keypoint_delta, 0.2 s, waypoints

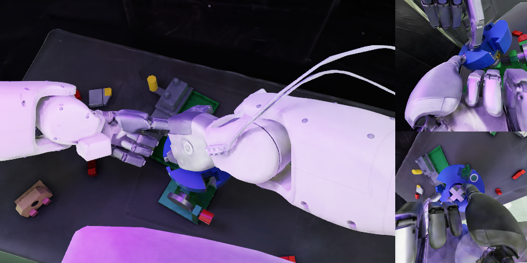R 7 574 218, 11 89 45, 98 -3 -19, 42, tips -48 -68 201, -45 -119 202, -21 -75 99, -2 -79 92, 15 -87 82. L -39 604 252, 98 -1 -22, 1 100 0, 27, tips -45 80 197, -45 117 199, -20 75 102, 0 77 96, 19 83 84. Camera 796, 0 92 40, 100 0 0

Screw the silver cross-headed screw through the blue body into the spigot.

R495500501551499492469501504t500500500l500500500 L496500492503473511503527511i500500500m500500500r500500500
